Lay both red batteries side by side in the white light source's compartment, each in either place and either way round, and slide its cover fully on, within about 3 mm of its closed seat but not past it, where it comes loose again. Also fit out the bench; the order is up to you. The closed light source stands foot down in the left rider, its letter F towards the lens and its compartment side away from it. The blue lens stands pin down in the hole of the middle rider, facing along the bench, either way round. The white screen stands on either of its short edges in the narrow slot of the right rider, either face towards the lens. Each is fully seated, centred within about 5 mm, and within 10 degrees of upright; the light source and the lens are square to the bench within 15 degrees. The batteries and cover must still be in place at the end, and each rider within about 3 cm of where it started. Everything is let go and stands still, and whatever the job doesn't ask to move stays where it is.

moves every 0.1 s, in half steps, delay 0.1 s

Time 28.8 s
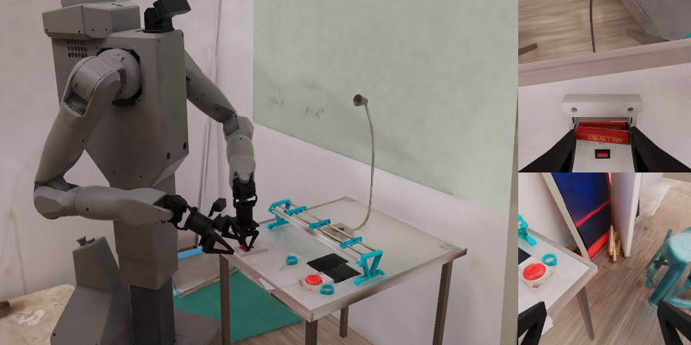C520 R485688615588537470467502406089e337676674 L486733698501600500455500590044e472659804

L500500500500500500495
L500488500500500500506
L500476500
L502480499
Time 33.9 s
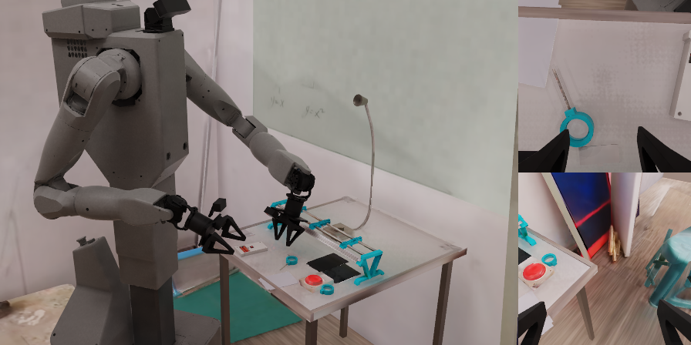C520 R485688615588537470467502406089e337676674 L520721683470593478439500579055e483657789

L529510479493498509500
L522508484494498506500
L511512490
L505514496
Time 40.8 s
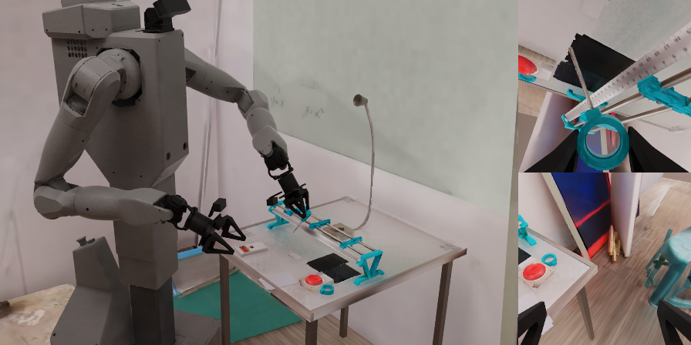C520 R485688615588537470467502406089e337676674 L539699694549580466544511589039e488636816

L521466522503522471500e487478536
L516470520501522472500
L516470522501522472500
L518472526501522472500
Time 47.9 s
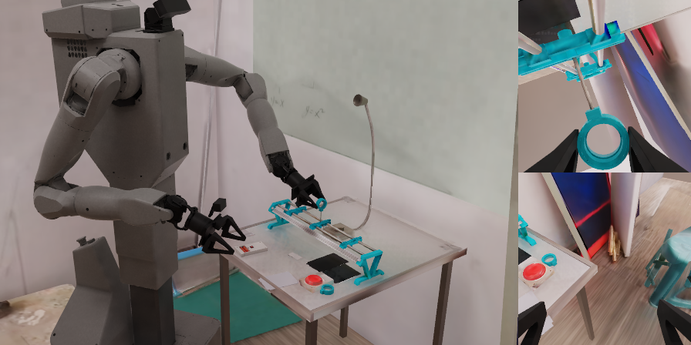C520 R485688615588537470467502406089e337676674 L553695706564541435577466554039e485622832

L499504503500500500524
L499506503501500502516
L499506503
L499506503
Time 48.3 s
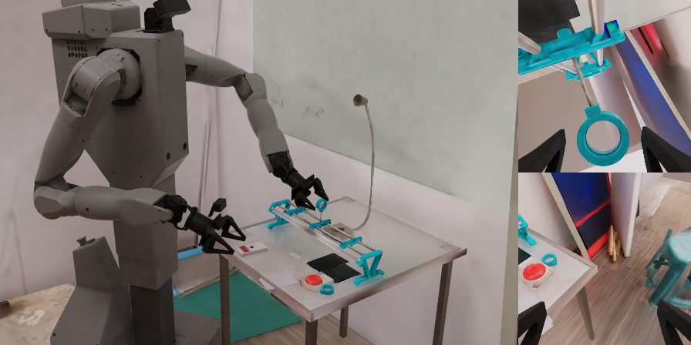C520 R485688615588537470467502406089e337676674 L553695705564540434577466554061e485622832

L499504503
L499504503
L472500516502496506500
L447496529501492510500
L447498523501496510500
L456504520502490518509
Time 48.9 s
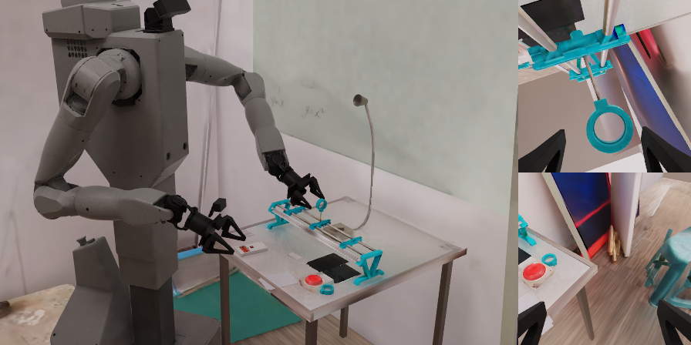C520 R485688615588537470467502406089e337676674 L547695708564543437577469556061e484621834

L472496512502482523509
L464498506502480529506
L461496497502480529500
L468496499502478529500
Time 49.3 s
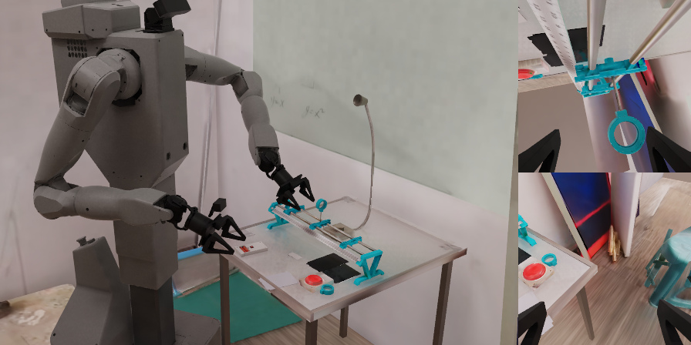C520 R485688615588537470467502406089e337676674 L540698711562557446574481565070e482620836

L472492493499478528500e496516495
L469496492499478528500e497518492
L461506492502480529500
L458510489502482531500
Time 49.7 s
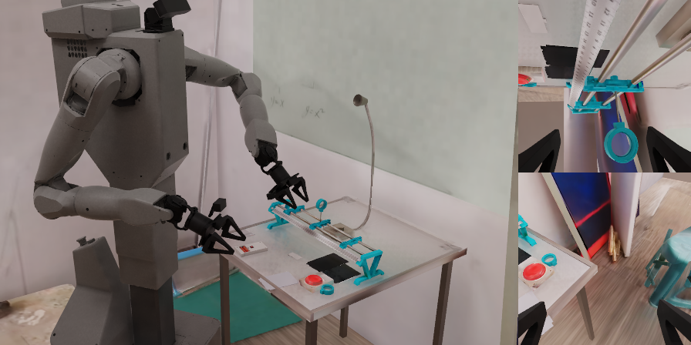C520 R485688615588537470467502406089e337676674 L535699713557570458564494577070e481622835

L467502486500480530500
L476496485499478528500
L471500485499478528500
L469502485501478527500
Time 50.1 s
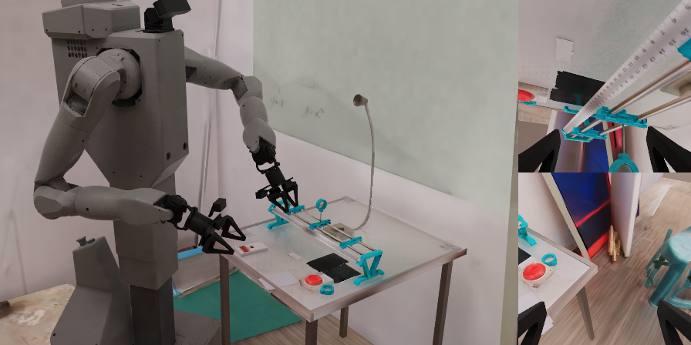C520 R485688615588537470467502406089e337676674 L527702712545583468550506586070e482625832

L467506486502478529500
L471506485500480530500
L475504483499478528500
L479506488501476527500
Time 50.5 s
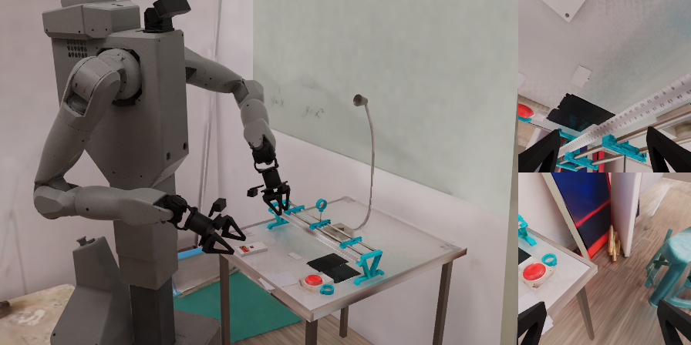C520 R485688615588537470467502406089e337676674 L519705710530592475534514593070e484629828

L476508487502478529500
L474508486500478530500
L478508485501476527500e499526479
L478510486501476527500e497526480
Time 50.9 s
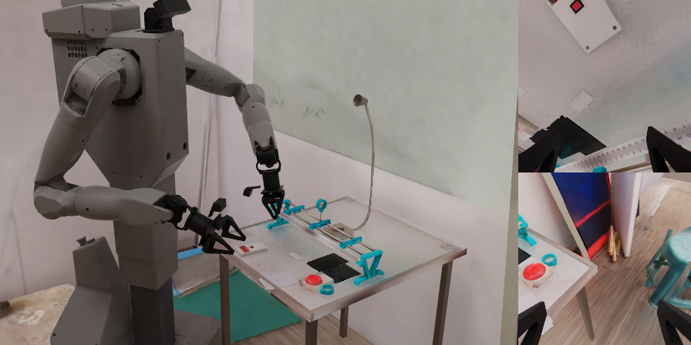C520 R485688615588537470467502406089e337676674 L513708709513597481515517597070e485632824

L474514486500478530500
L473514488502478529500
L477514489504476528500
L482510485501476527500
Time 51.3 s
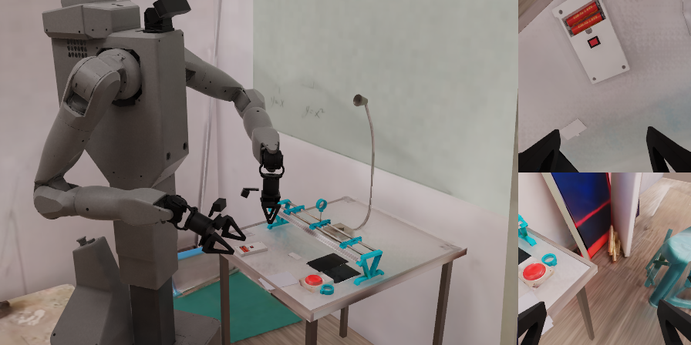C520 R485688615588537470467502406089e337676674 L507712708494598484495516599070e484637820

L479512484502476529500
L479516488502476529500
L481518488502478529500
L483518489502478529500
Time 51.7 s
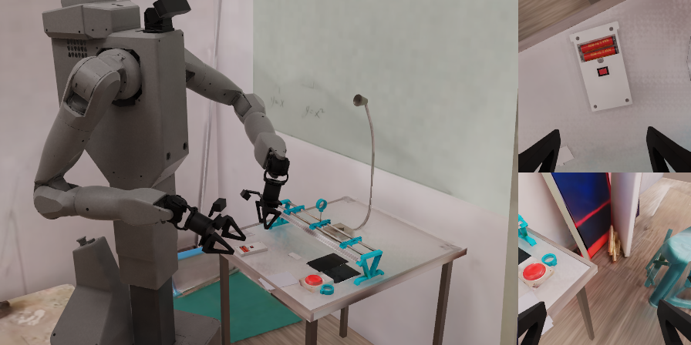C520 R485688615588537470467502406089e337676674 L502716705475595483476511596070e484641816

L485520488502476529500
L488520489502476529500
L488522491503478527500
L496514495502486516500
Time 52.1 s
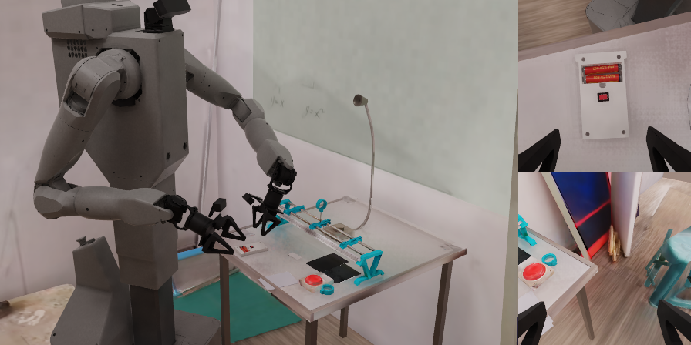C520 R485688615588537470467502406089e337676674 L498721704459589479459503591070e482645814

L502510495500494506500
L507506495
L506506494
L507508495
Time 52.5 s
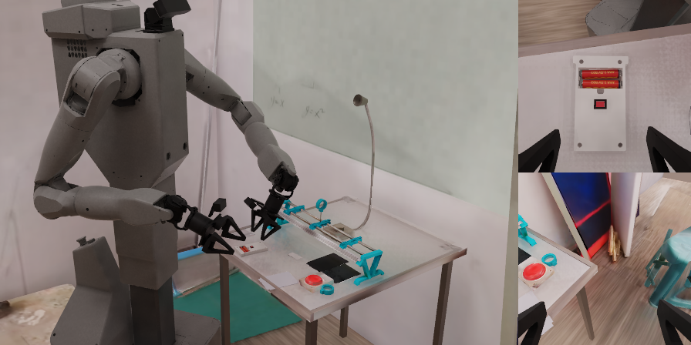C520 R485688615588537470467502406089e337676674 L497724704454586478455499589070e481647812

L507508495
L507508495
L506504494
L505500496
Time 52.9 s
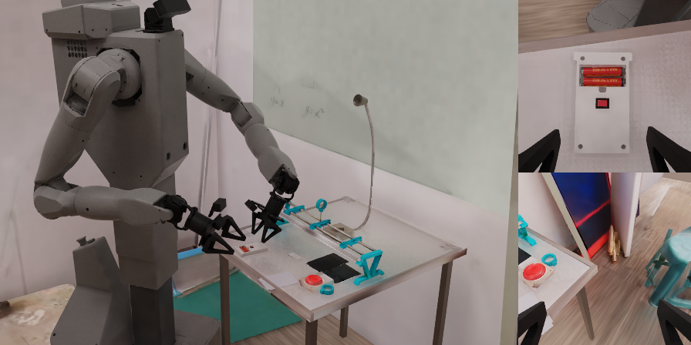C520 R485688615588537470467502406089e337676674 L497726704454586477454499589070e481648811

L503496497
L505494496
L505494496
L506496498
L504496499
hold
L499512498
L497524499
L492526496500502500500
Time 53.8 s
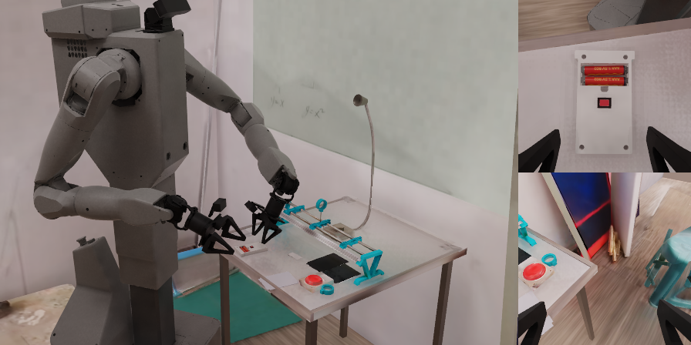C520 R485688615588537470467502406089e337676674 L498728703455586477454500589070e481648811

L489522500
L491518499
L497516499
L499514498
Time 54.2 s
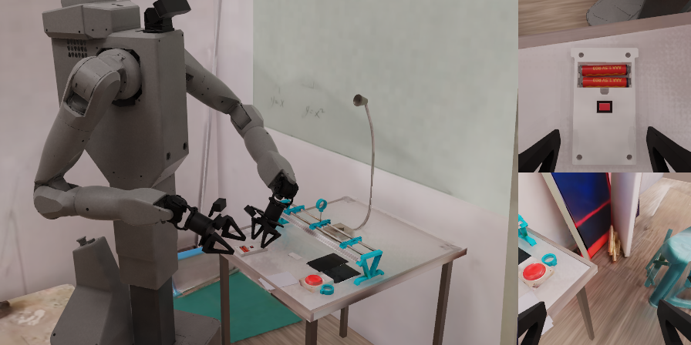C520 R485688615588537470467502406089e337676674 L497731703455586477455500589070e480650810

L496514499
L494516500
L496516499
L496510499
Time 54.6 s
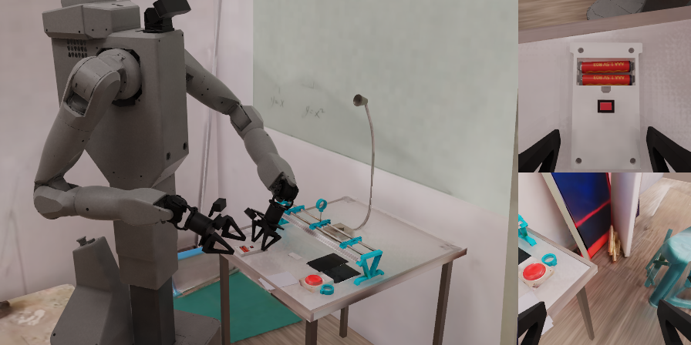C520 R485688615588537470467502406089e337676674 L497734703455586477455500589070e480650809

L497504499
L497500499500500500492
L497500499500500500492
L497500499500500500485
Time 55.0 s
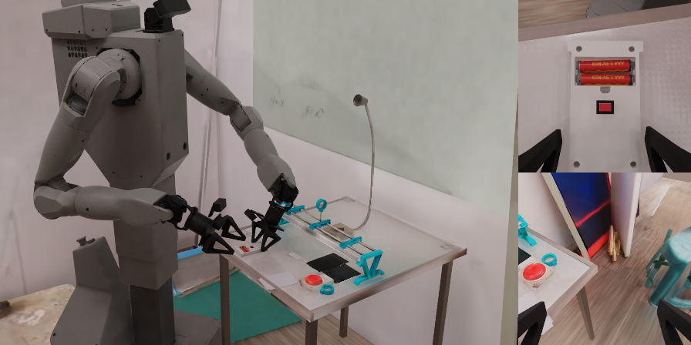C520 R485688615588537470467502406089e337676674 L497735703455586477455500589065e480651809

L498502501500500500485
L498502501500500500485
L498500501500500500485
L498500501500500500492
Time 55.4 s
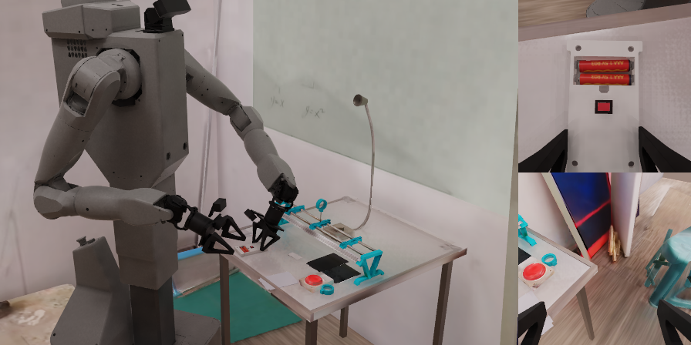C520 R485688615588537470467502406089e337676674 L497735703455586477455500589055e480651809

L498502501500500500492
L500502500500500500492
hold
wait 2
R516498526501492502475 L496500501500494500490
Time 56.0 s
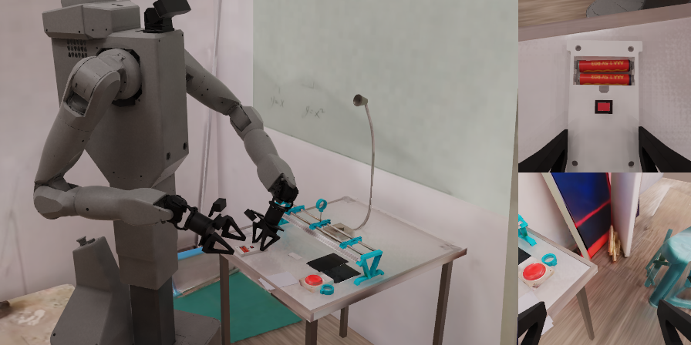C520 R485688615588537470467502406089e338676674 L497735703455586477455500589055e480651809

R531496551501486502475 L495502504500488500490
R535494558501484502487 L496504508500486500490
R536502553499482503500 L496502512501486502490
R536514555499478503500 L498500513503484501490
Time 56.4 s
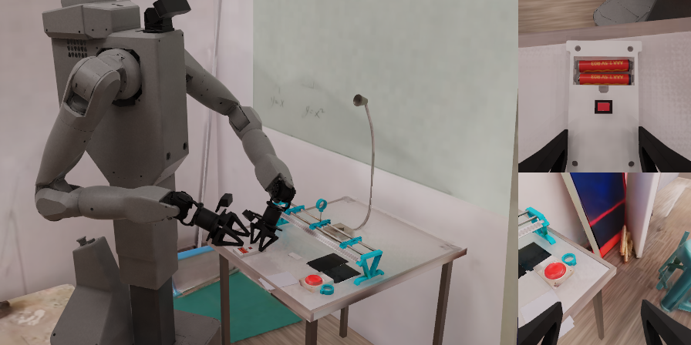C520 R490688625590538478476503403063e339677672 L495735701457586473449502586055e478651810

R535518551499478503500 L500502513503484501490
R536522553499478504500 L498502513502486499490
R536524555498476505500 L498500511500486500490
R536526553499476504500 L498502513503484501490
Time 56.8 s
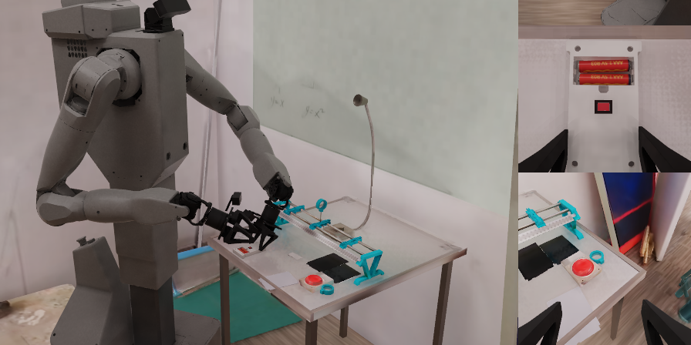C520 R497691637592540493491502400064e342678666 L495735702460586469441501581055e476651813

R535526551499478504500 L498502511503484501490
R536528553499478504500 L498502511503484501490
R536528553499476503500 L496502514501486502490
R536528549497476503500 L498502511501492502490
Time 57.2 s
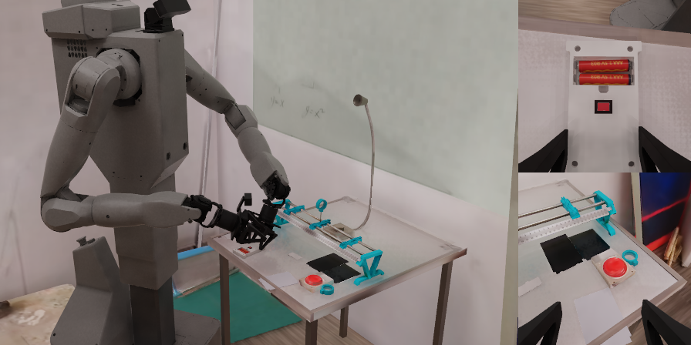C520 R504696649590542508508503400064e348680660 L495735703463586465433501574055e474651816

R536530549497478503500 L500502511
R536526549499478503500 L501502508
R537528551501478502500 L501502508
R537530551499476503500 L500502506
